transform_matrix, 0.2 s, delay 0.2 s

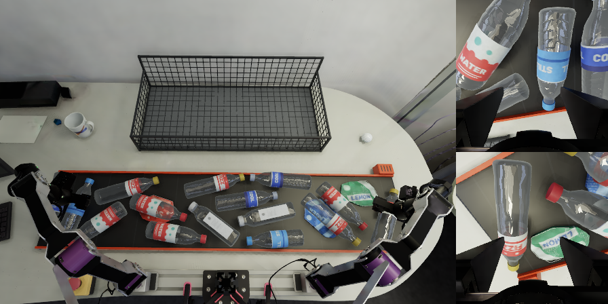R 220 -561 138, 12 -6 -99, 40 92 0, 81. L 253 528 145, 14 0 -99, 20 98 3, 77. Camera 2 2 1048, 45 0 -90, 1 -100 1
right matrix: -0.907 0.403 0.123 0.220 0.399 0.915 -0.056 -0.561 -0.135 -0.002 -0.991 0.138; gripper: 0.081
left matrix: -0.970 0.197 0.144 0.253 0.199 0.980 0.001 0.528 -0.141 0.029 -0.990 0.145; gripper: 0.077

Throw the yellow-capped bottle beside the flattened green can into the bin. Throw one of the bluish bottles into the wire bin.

right matrix: -0.894 0.447 0.042 0.216 0.446 0.895 -0.013 -0.584 -0.044 0.007 -0.999 0.131; gripper: 0.080
left matrix: -0.979 0.197 0.051 0.254 0.197 0.980 0.000 0.553 -0.050 0.010 -0.999 0.134; gripper: 0.076
